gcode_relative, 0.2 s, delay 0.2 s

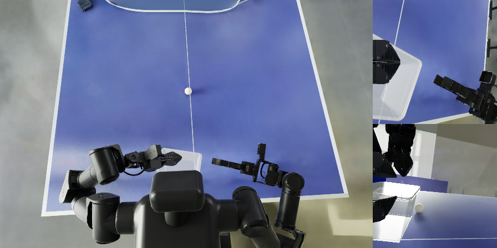R 218 -164 155, 28 95 -11, 11 -14 -98, 32. L 236 3 182, 17 -72 -67, -98 -21 -2, 0. Camera 36 -43 1277, 31 0 -95, -4 -100 -1

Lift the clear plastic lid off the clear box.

T1 G91 G1 X-5.5 Y4.3 Z-3.4 A1.0 B1.1 C0.5 S31.5
T2 G91 G1 X-4.0 Y-0.4 Z-0.3 A0.6 B0.0 C-1.1 S0.0
